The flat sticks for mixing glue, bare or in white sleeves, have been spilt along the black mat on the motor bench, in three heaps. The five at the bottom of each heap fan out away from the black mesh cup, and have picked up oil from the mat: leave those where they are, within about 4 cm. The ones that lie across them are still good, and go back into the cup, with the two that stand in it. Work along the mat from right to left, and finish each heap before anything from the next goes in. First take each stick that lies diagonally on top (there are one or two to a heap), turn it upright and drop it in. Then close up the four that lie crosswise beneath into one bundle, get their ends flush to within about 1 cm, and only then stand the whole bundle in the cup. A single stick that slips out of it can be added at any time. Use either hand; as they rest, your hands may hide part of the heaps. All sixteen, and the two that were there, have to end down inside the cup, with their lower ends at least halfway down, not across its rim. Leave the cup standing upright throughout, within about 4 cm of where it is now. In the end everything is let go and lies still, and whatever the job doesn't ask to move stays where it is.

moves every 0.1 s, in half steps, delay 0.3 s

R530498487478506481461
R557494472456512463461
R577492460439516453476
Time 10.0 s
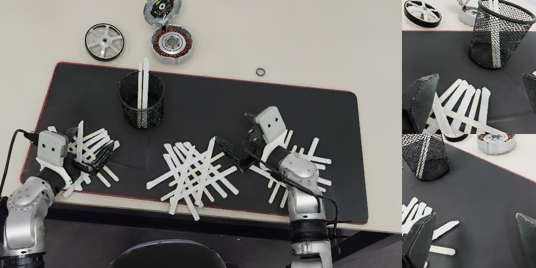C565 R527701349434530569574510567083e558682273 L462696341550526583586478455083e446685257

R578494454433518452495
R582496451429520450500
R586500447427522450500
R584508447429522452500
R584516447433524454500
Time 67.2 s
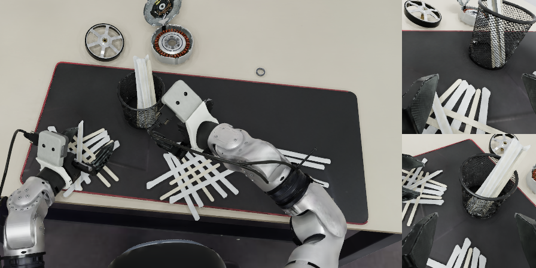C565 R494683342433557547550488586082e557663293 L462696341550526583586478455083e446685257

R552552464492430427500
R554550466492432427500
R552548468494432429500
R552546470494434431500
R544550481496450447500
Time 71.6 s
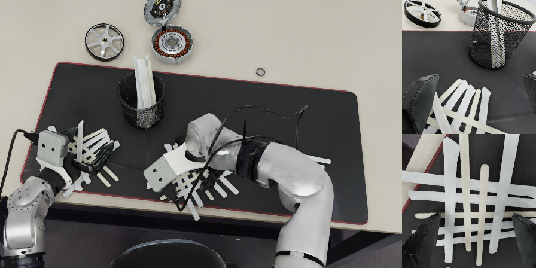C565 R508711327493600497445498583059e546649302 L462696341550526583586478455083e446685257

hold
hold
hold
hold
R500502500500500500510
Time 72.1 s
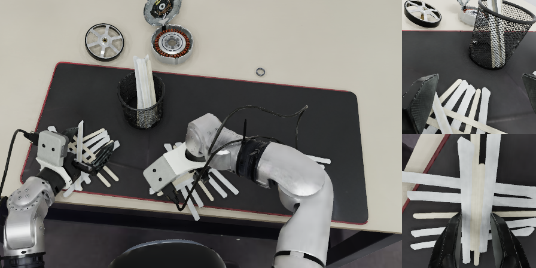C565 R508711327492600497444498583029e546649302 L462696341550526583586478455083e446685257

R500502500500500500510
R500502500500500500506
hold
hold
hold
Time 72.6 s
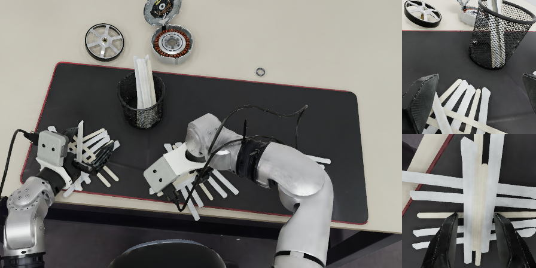C565 R509711326493600496444499583037e546649302 L462696341550526583586478455083e446685257

R502488502500500500513
R504476502500500500513
R530476519502500498507
R552480538
R561484547
R544488535
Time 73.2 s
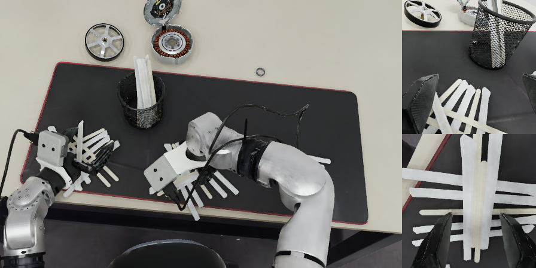C565 R510709327493600497444499583050e547649301 L462696341550526583586478455083e446685257

R541492531
R537492528
R541492531
R535492526
R530492521502502498500
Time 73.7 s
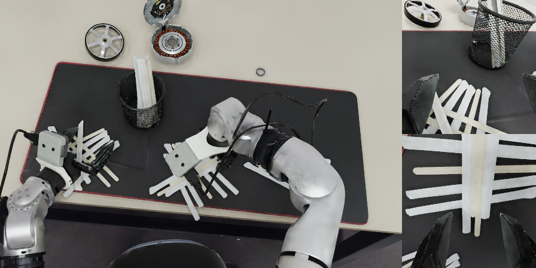C565 R519708334493600497443498582050e550648301 L462696341550526583586478455083e446685257

R524492519
R520492516
R519494514
R517494512
R517494512
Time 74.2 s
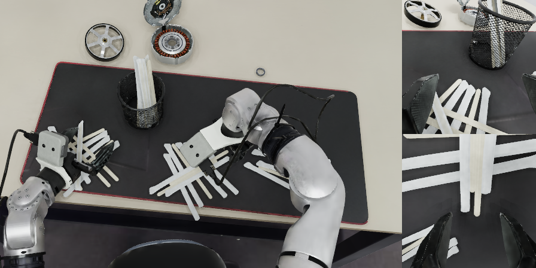C565 R525707338493600498444498583050e550648301 L462696341550526583586478455083e446685257

R513494511
R509494507
R506494505
R506494503
R506494503
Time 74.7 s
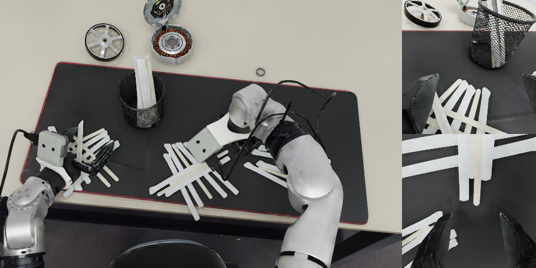C565 R527707340493600498444498583050e549649301 L462696341550526583586478455083e446685257

R506494503
R504496502
R502496504
R502496504
R502496502
hold
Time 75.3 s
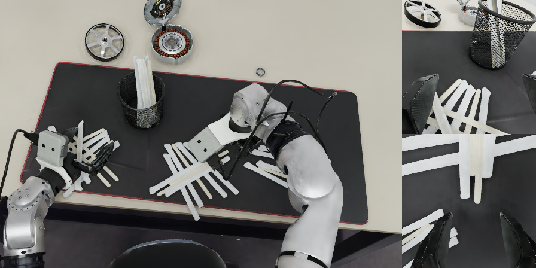C565 R528707340493600498444498583050e549649301 L462696341550526583586478455083e446685257

hold
hold
hold
R504504500500500498460
R506510499500500496460
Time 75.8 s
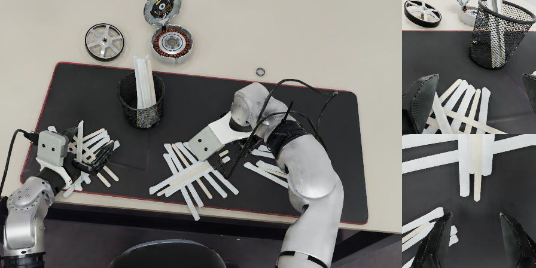C565 R528707340493600498444498583050e549648301 L462696341550526583586478455083e446685257

R510514497500500496474
R511516495498500496493
R507518495
R504520496
R502524496
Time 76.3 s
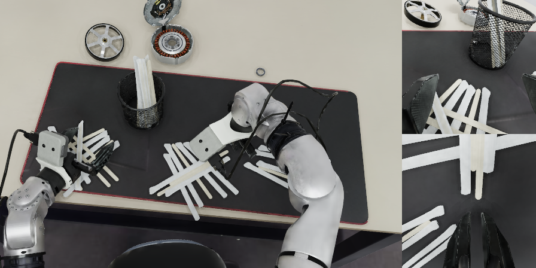C565 R529708340495600498444499583010e549649301 L462696341550526583586478455083e446685257

R502518496
R502514496
R500514496
R500516496
R500516496
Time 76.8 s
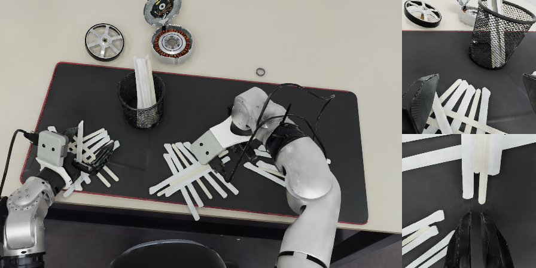C565 R530710340496600498444499583010e549650301 L462696341550526583586478455083e446685257

R502516496
R500500500500500500500
hold
hold
hold
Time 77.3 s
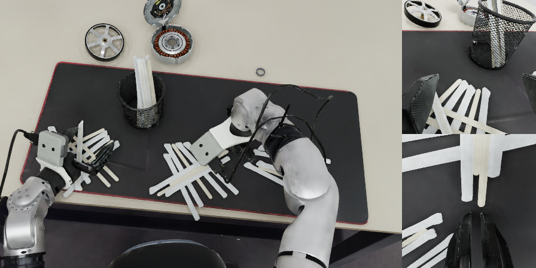C565 R529711340495600499444499583009e548651301 L462696341550526583586478455083e446685257

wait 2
R502502496
R505502492498502500500
R493504487
R482504482
R472504477
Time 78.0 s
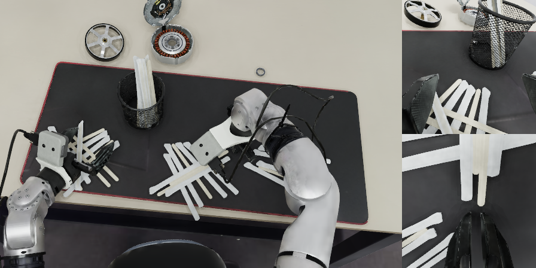C565 R530711340496600499444499583009e549650301 L462696341550526583586478455083e446685257

R470502477
R468502476
R466502476
R478502483
R487502491
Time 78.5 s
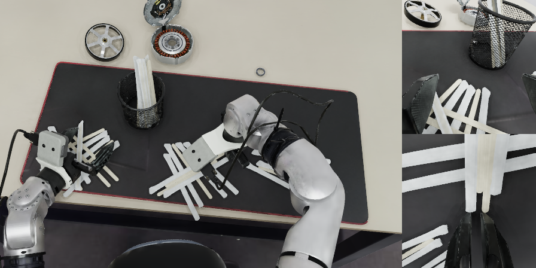C565 R525711336497600498445500583009e550650300 L462696341550526583586478455083e446685257

R496490498
R500478500
R468478480498498504539
R436486461496498504539
R413492446495500506525
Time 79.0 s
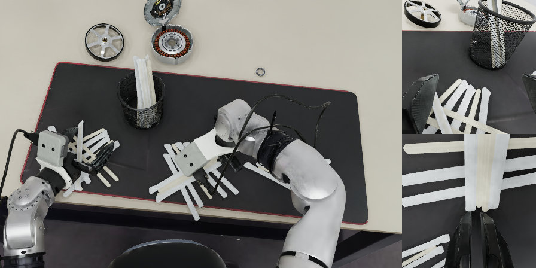C565 R523710335497600499445499583009e550649301 L462696341550526583586478455083e446685257

R408492443497500506506
R410490444497502506500
R410490444497502506500
R442494463
R474496483
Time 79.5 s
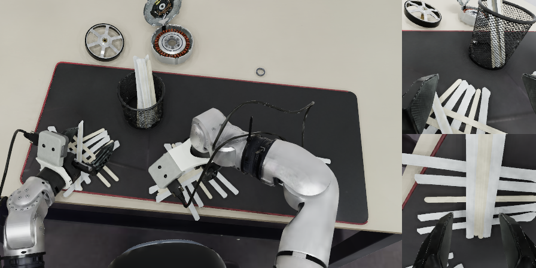C565 R507707325495600497444500583047e546648302 L462696341550526583586478455083e446685257

R492498495
R491498495
R491498495
R492498497
R494498497
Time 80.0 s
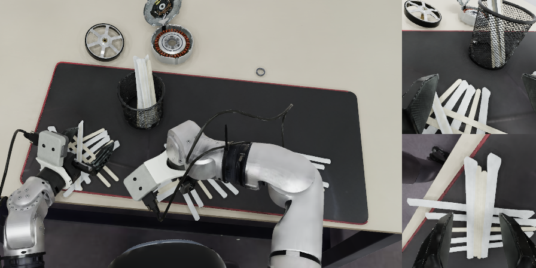C565 R501707321494600497445500584047e542648303 L462696341550526583586478455083e446685257

R496498498
hold
hold
hold
hold
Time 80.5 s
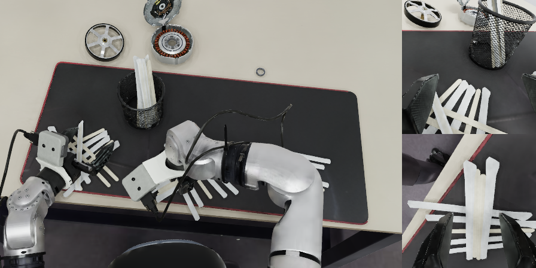C565 R500706320493600496445499583047e541648303 L462696341550526583586478455083e446685257

R496506500
R494510501
R494516503
R497514506
R502516504
R504518502
R504520500
R504516500
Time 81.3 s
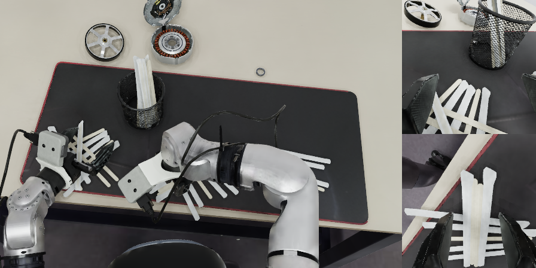C565 R498708320492600495444499583047e540649303 L462696341550526583586478455083e446685257

R504514502
R506514503
R506514503
R506514503
R506514503
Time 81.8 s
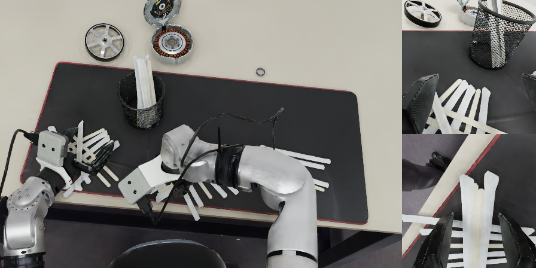C565 R498711320492600495445500583047e539651303 L462696341550526583586478455083e446685257

R500500500500500500500
hold
hold
hold
R502502502500500500495
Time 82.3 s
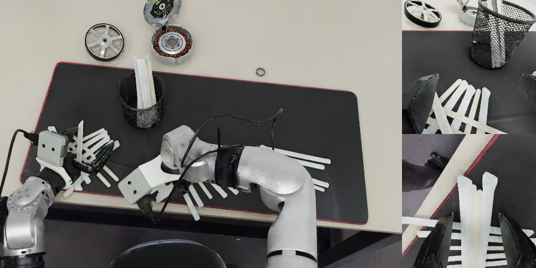C565 R498711320492600495445499583047e539651303 L462696341550526583586478455083e446685257

R502502502500500500495
R502502500500500500493
R502502500500500500493
R502502500500500500493
R502502502500502498493
R502500500500500498493
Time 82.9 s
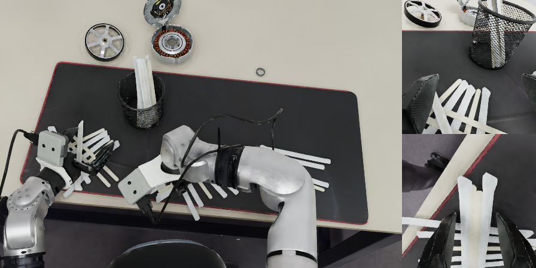C565 R498711320491599495444499583038e539651303 L462696341550526583586478455083e446685257

R502502500500500498493
R502502498500500500493
R502500500500500500495
R502500500500500500495
hold
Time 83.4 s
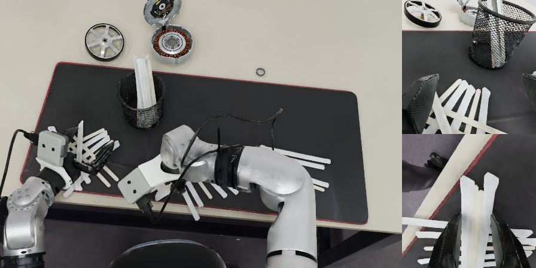C565 R497711320491600495445499583028e539651303 L462696341550526583586478455083e446685257

R502494500500500500506
R500486500
R498464500
R496444502
R494456499
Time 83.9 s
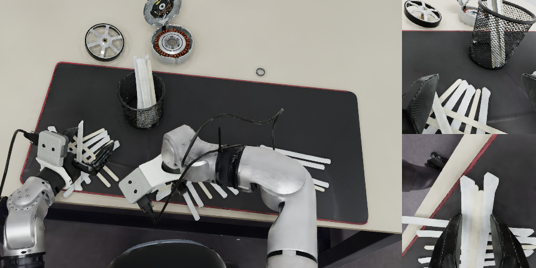C565 R498711320492600495445500583028e540650303 L462696341550526583586478455083e446685257

R492478495
R492492497
R494492499
R494492501
R496494502
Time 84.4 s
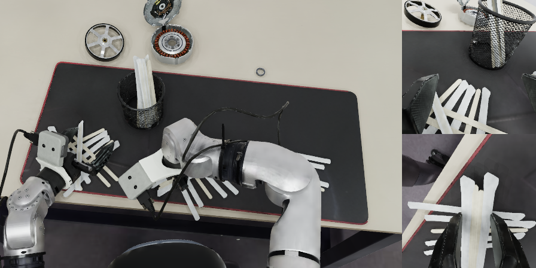C565 R499705321493600496445499583028e541647303 L462696341550526583586478455083e446685257

R496496500
R498498500
hold
hold
hold
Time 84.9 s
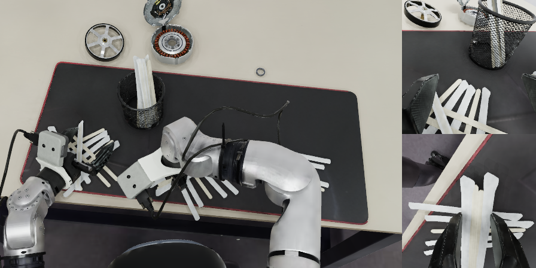C565 R498704321492600496445499583028e543647302 L462696341550526583586478455083e446685257

R498472520504522523500
R496444540505542545500
R492426549505556561500
R485420547505556565500
R485416549507556567500
R486414551507558567500
R488412553507558567500
R490410553507558567500
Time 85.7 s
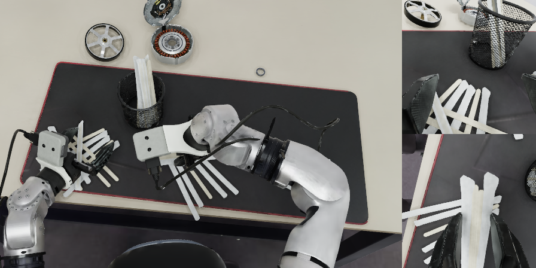C565 R498690331454588511486480597028e553648299 L462696341550526583586478455083e446685257

R494408556509558567500
R498408556509560565500
R498406556509560565500
R498408554507558567500
R502412555507558565500e448564498
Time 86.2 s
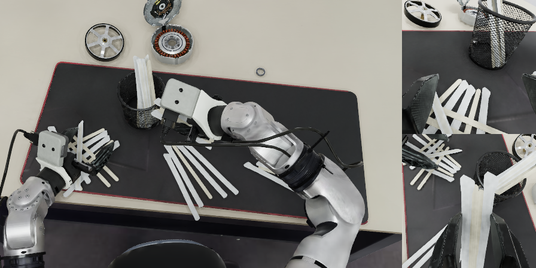C565 R497673344430557543541482589028e557656295 L462696341550526583586478455083e446685257

R504414555507558563500e434558501
R494434556507548549500
R486456557506540535500
R458488552504522519500
R442508550503512506500
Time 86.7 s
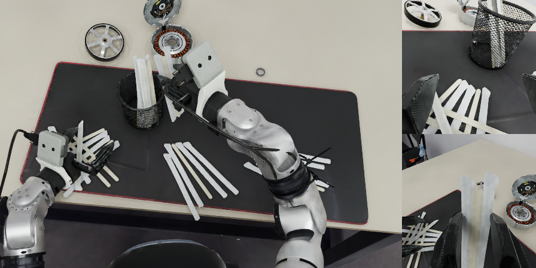C565 R495654356437521575577508563028e548667295 L462696341550526583586478455083e446685257

R444536536
R453552521
R472570503
R483582490
R490582483
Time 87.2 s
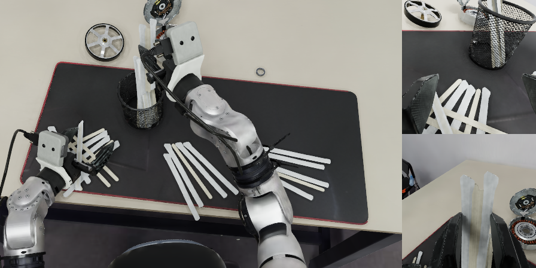C565 R485657365443515581582516555028e538669296 L462696341550526583586478455083e446685257

R488572481506496499500
R486560480506496499500
R486550482506496499500
R485526486504496498500
R485510488504496498500
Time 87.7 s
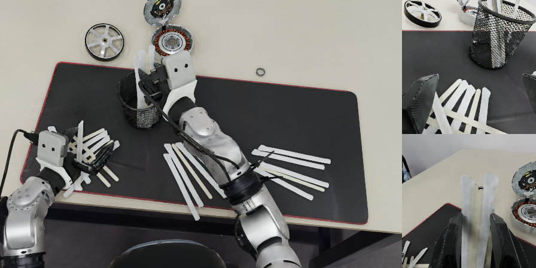C565 R485675364445516582583516553028e537676291 L462696341550526583586478455083e446685257

R485500488504494498500
R485500488502494498500
R485502488502496498517
R487502491502496498517
R489498493502496498510
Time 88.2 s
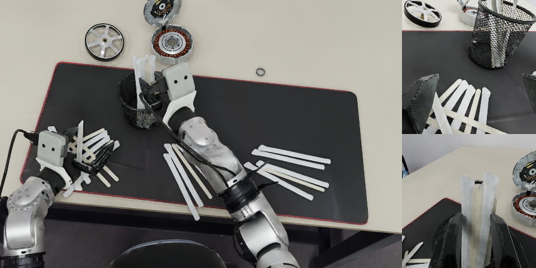C565 R485679363445515582583515554028e537678289 L462696341550526583586478455083e446685257

R492496495
R494498497
R496498498
hold
hold
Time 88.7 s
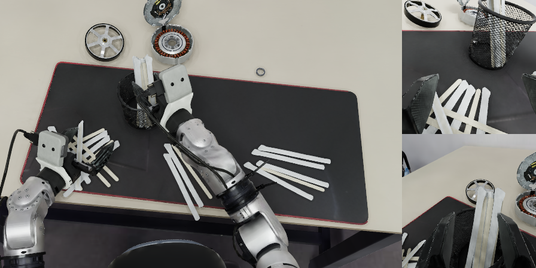C565 R484679362443515581582514555044e538679288 L462696341550526583586478455083e445685257

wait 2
R519490476 L491508495475490509462
R538482450 L483518490449480521462
R559478438500504500539 L480522484433476525476
R567478443500508500539 L476528479427474526495
R582488455500514498524 L475532475431476525500
R593498462500518496506 L477532473437478521500
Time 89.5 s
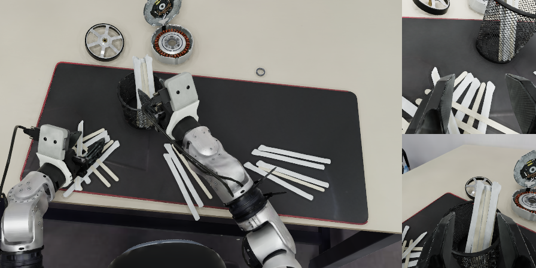C565 R489678356444516582583512554058e543681284 L460697341539548579592478467045e444682262

R602504469501522494500 L479534473444480518500
R604504471501522494500 L489528475448484512500
R606504472501524494500 L496524477449486510500
R606504472501524494500 L494522479448484512500
R608504472503524494500 L488524479444482516500
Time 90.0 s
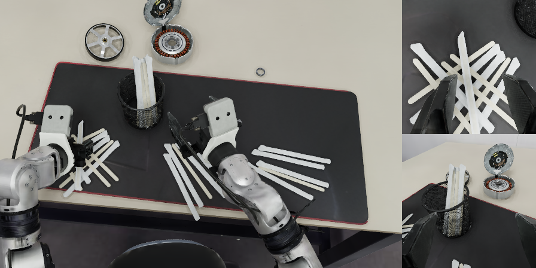C565 R510678347457518588590507542082e555684272 L454702338515582555599487492045e444673277

R608504474503524494500 L484524478440480517500
R610502474503524494500 L490520481458486511500
R610502474503524492500 L488518483477492509500
R574500482502516496500 L495510489494498503500
R537494494502508498500
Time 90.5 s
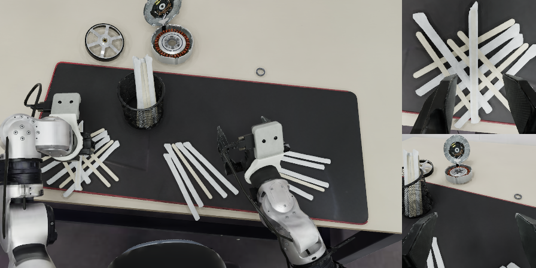C565 R533681340475520595597501525082e564683259 L452705335501598522600498507045e446661287

R512496499 L502498502
R508502499 L504496504
R508506497 L502496502
R508506497
R506506497 Le494494499
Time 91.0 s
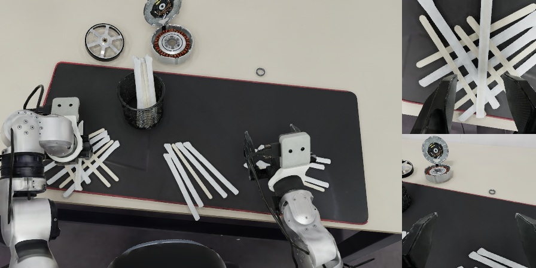C565 R542680338482519597598500519082e567681253 L451707334499598519600499508045e447660288

R504502498 Le494494499
hold
hold
hold
hold
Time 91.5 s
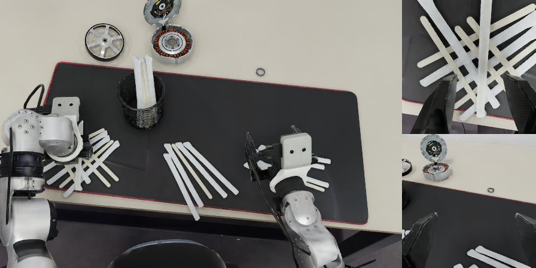C565 R543680338482520596598499518082e567681253 L451707333499598519600500508045e447659288

hold
hold
hold
hold
L498506498500500500478
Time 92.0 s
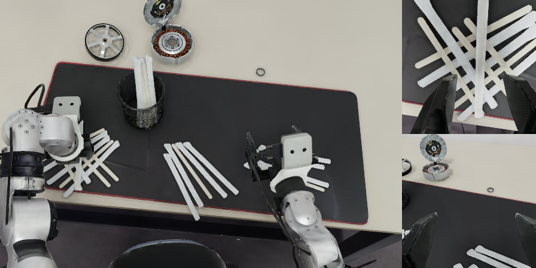C565 R543680338482520596598499518082e567681252 L451707334499598519600499508045e447659288

L500512496500502500477
L501516494500504502488
L499518492
L499516494498504502500
L500516496
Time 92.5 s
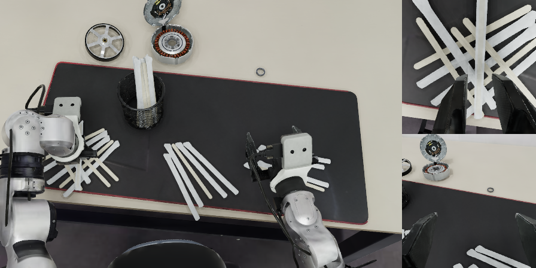C565 R543680338482520596598499518082e567681252 L452708333499598520600499507022e446660288

L496520496
L496520498
L496518498e491498495
L494516497e490496497
L500500500500500500500
